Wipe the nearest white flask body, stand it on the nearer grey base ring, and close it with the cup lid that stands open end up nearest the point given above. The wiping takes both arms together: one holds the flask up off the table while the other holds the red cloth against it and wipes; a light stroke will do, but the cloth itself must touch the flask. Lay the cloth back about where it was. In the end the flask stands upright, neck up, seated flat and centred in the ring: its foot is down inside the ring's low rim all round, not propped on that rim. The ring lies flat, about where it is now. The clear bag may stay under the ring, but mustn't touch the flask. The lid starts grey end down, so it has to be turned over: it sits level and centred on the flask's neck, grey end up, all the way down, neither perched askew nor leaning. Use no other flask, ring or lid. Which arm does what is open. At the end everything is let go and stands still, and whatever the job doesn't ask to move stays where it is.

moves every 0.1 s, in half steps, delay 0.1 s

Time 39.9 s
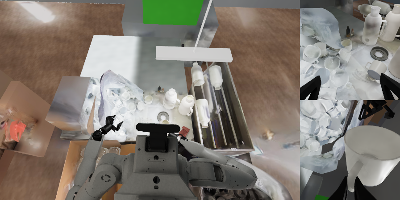C561 R517795347411499545482409462009e644762256 L438791367558534574579500438083e393772219

R574478542569504482491
R575490548569504482491
R569494553571506482491
R563494551571506484491
R561502549565506487491
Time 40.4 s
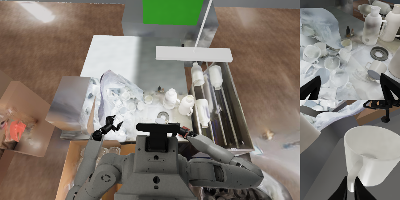C561 R535790356411484542469454417009e649756258 L438791367558534574579500438083e393772219

R561510551561508487491
R546516544554508489491
R534520534548508494491
R513512519526504499491
R500502508508500502491
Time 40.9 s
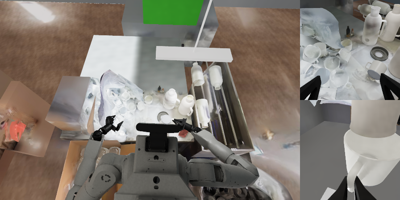C561 R547795366411475538461500408009e646761261 L438791367558534574579500438083e393772219

R498494502
R500492504
R502492504
R502494502
R500496500
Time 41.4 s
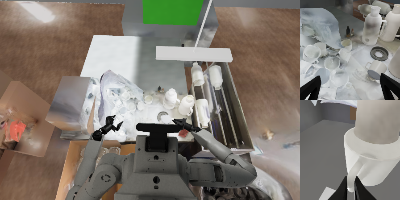C561 R547795366411474537461502408009e644763262 L438791367558534574579500438083e393772219

hold
hold
R500526500
R500552498
R498572502
R496576498
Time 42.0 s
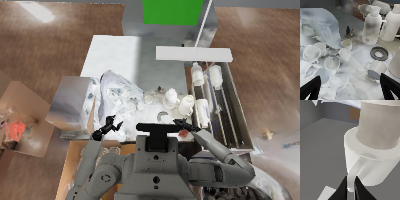C561 R548800367411473537461503408009e643765262 L438791367558534574579500438083e393772219

R494556498
R496536502
R498518500
R498504502
hold
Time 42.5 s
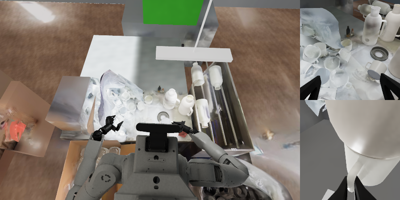C561 R548811366411473537461502408009e637771263 L438791367558534574579500438083e393772219

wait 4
R498500498500500498519
R500500498500500498519
R502502498500500500515
hold
hold
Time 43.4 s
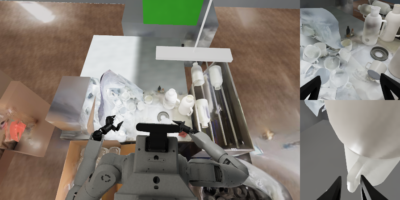C561 R547811366411473536462502408026e638770263 L438791367558534574579500438083e393772219

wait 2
R524496491
R547492482
R571490474
R584492468
R576496466
R566496469
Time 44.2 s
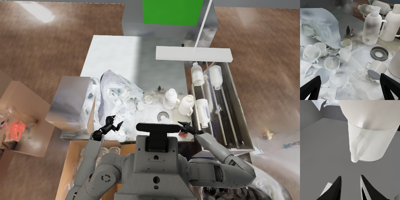C561 R560808362411472536462503408026e644763260 L438791367558534574579500438083e393772219

R537498482
R514500493e501496488
Re495506490
R496502498
R494504494
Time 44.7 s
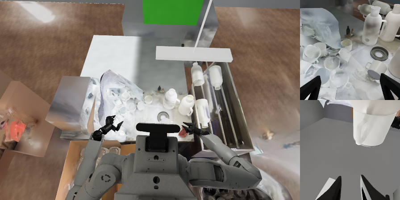C561 R569806361411473537460504408026e647758257 L438791367558534574579500438083e393772219

R496504496
hold
hold
hold
hold
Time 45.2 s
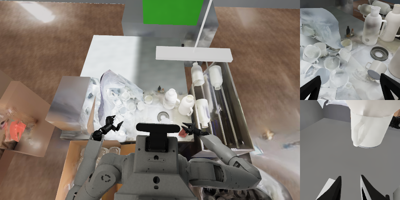C561 R568807360411473537461504408026e647759257 L438791367558534574579500438083e393772219

hold
hold
hold
hold
hold
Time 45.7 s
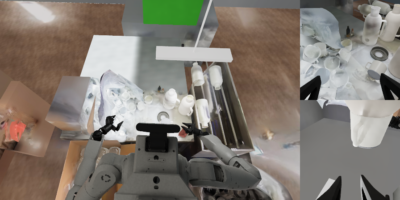C561 R568807360411473537461504408026e647759257 L438791367558534574579500438083e393772219

hold
hold
hold
hold
hold
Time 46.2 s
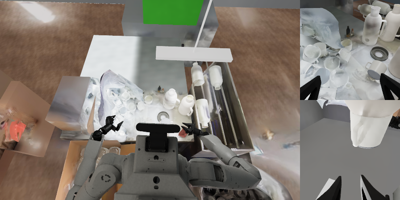C561 R568807360411473537461504408026e647759257 L438791367558534574579500438083e393772219

done
